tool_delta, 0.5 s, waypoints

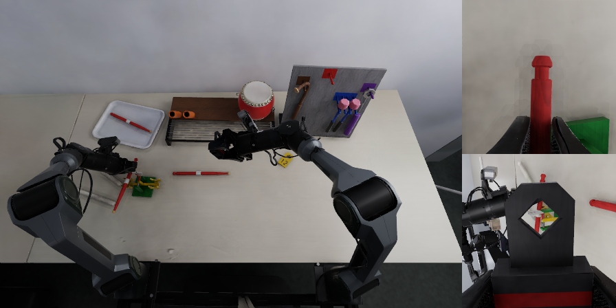R -53 651 344, -90 43 1, 43 91 -1, 56. L -382 804 352, 35 92 20, 94 -33 -11, 12. Camera 850, -2 89 45, 100 2 0

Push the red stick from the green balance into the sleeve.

R500500500500500500458 L513556424501511505488
